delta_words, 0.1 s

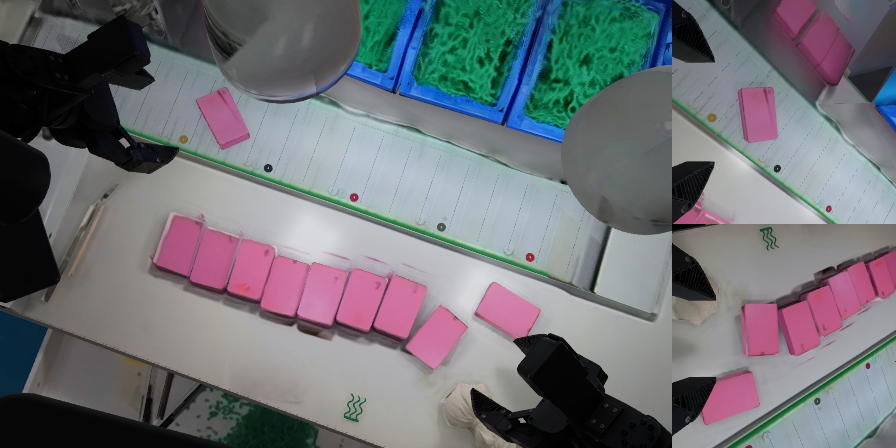R 188 946 43, -39 85 35, 68 1 73, 71. L -205 927 331, 46 87 18, 35 1 -94, 89. Camera 998, 0 98 22, 100 0 0

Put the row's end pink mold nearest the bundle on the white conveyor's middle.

R right 14 away 32 tipaway 3 ccw 5 tipleft 2 close 5 L left 12 up 6 near 5 tipaway 1 tipright 2 open 1
